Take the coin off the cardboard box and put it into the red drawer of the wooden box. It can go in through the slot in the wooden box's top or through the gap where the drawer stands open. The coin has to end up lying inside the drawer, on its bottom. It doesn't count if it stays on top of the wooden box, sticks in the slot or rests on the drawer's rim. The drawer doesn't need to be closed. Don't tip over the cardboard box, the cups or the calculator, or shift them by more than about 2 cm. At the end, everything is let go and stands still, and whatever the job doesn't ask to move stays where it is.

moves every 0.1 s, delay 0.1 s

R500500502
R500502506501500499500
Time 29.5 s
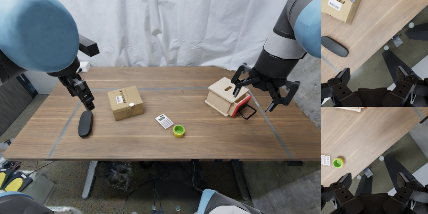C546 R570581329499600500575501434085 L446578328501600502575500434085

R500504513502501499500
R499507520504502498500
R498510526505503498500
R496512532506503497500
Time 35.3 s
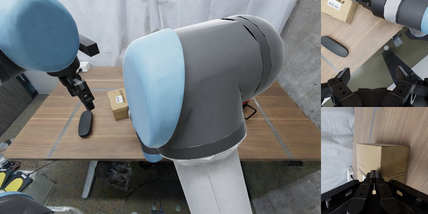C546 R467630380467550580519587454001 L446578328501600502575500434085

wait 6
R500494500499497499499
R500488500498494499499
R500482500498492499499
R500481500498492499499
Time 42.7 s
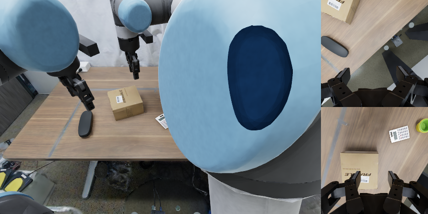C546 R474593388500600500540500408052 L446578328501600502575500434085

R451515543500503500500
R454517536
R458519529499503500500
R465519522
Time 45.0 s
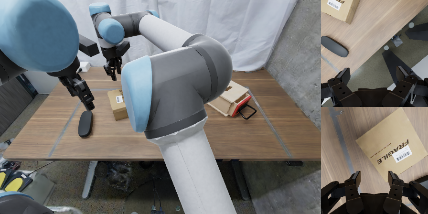C546 R447613411500600500473500404052 L446578328501600502575500434085

R508515503500533500500
R508513503501532500500
R508513503501531500500
R508513502501529500500
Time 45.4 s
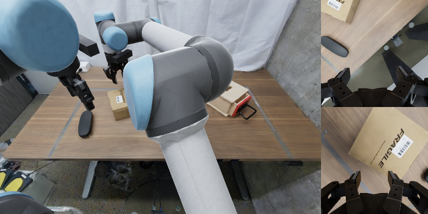C546 R449618412500600499441500419052 L446578328501600502575500434085

R507511502500527500500
R507510502500524500500
R506508502500521500500
R506508502500517500500
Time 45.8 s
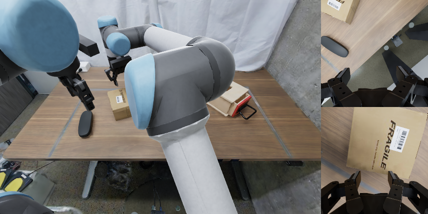C546 R451624412501600499415500447052 L446578328501600502575500434085

R505505501500513500500
R504503502501509501500
R503502501501504501500
R502499502
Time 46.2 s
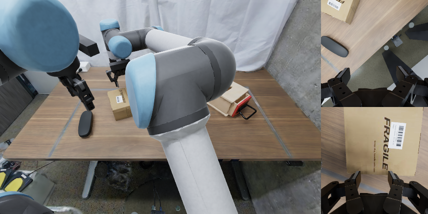C546 R452626412500600500408500460052 L446578328501600502575500434085

R502497501
R502496501
R502497501
R501498501
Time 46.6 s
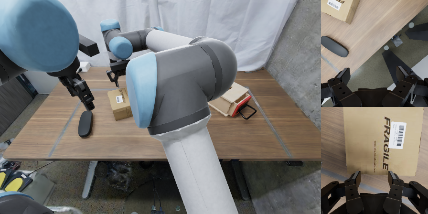C546 R453626412500600500408500461052 L446578328501600502575500434085

hold
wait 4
R500501500500500500472
R500503500500500500472
R500504500500500500473
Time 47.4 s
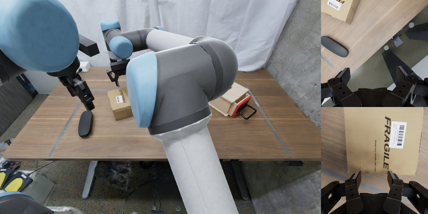C546 R453626412500600500408500461043 L446578328501600502575500434085

R500504500499500500489
R500505500
R500505500
R500507500
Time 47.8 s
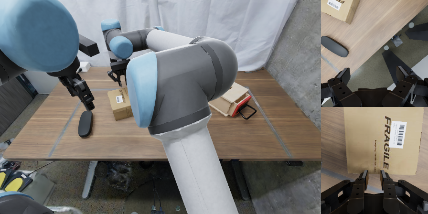C546 R453626413499600500408499461024 L446578328501600502575500434085

R500507500
R500508500
R501509499
R501510499
R501510499
R500508500
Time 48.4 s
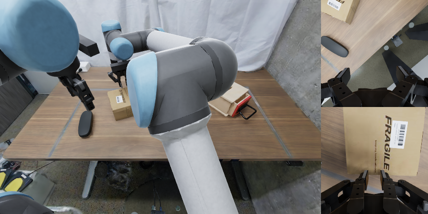C546 R453627413499600500408499461024 L446578328501600502575500434085

R500508500
R500509500
R500509500
R500508499
